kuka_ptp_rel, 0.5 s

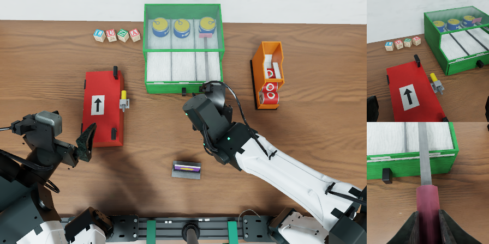R joints 44 88 54 -17 30 31, 340 -51 146, 73 -2 -68, 1 -100 4, 19. L joints 38 38 35 -30 52 27, 247 279 260, 89 -29 -34, -30 -95 1, 94. Camera 72 39 785, 32 -2 -95, 0 -100 3

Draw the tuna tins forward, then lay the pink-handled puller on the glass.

R: PTP_REL {A1 -8.10, A2 14.11, A3 14.75, A4 2.40, A5 -5.12, A6 -6.80}
R: GRIP(0.0)
